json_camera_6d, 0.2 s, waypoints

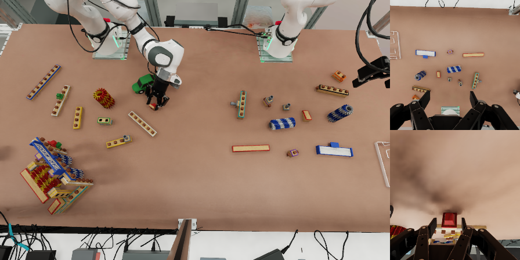R -235 -132 1008, -44 76 48, 79 58 -19, 57. L 476 -123 499, -2 25 97, -100 -2 -2, 88. Camera 935, 0 -32 -95
{"right": {"position": [-0.235, -0.132, 1.008], "rotation": [0.425, -0.300, 0.854, 0.791, 0.583, -0.188], "gripper": 0.057}, "left": {"position": [0.476, -0.123, 0.499], "rotation": [-0.012, 0.968, -0.249, -1.000, -0.018, -0.019], "gripper": 0.088}}

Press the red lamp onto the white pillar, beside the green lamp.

{"right": {"position": [-0.233, -0.130, 1.010], "rotation": [0.429, -0.307, 0.849, 0.791, 0.582, -0.189], "gripper": 0.057}, "left": {"position": [0.476, -0.123, 0.499], "rotation": [-0.012, 0.968, -0.250, -1.000, -0.018, -0.019], "gripper": 0.088}}
